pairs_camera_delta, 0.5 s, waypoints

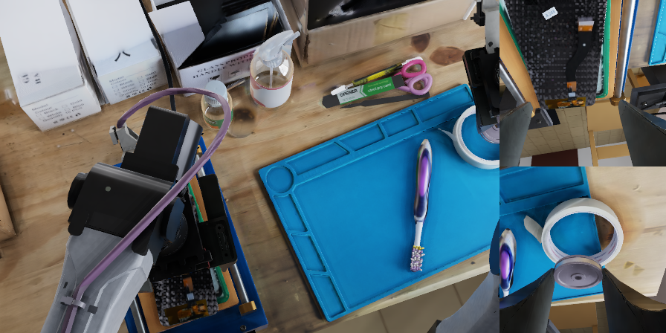R 343 -66 934, 1 15 99, 98 -19 2, 47. L -77 121 787, 7 23 97, 96 -27 -1, 86. Camera 952, 0 -30 -96

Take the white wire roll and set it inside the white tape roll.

R: position x=+8 y=+5 z=+13 rotation rx=-2.8 ry=+0.6 rz=-1.5 grip=-11 | L: position x=-5 y=+0 z=-6 rotation rx=+2.5 ry=-1.9 rz=+1.8 grip=+1
